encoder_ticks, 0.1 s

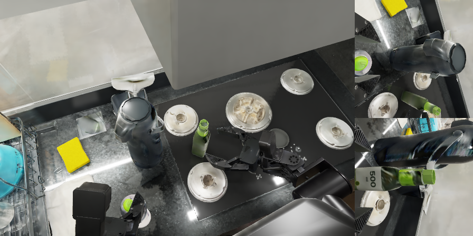R joints 24 -21 -2 -112 -10 6 36, 403 -158 108, 71 63 -31, 66 -75 -1, 91. L joints -2 54 -3 -158 123 61 77, 298 127 269, 60 -30 -74, -46 -89 -2, 57. Camera 143 56 861, 44 -17 -88, -37 -93 0
2323,1806,2029,773,1938,2111,2454,91,2024,2658,2009,255,3449,2742,2927,57

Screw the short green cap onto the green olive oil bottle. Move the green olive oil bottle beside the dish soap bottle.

2301,1812,2044,773,1946,2125,2446,91,2051,2646,1961,241,3394,2697,2954,56
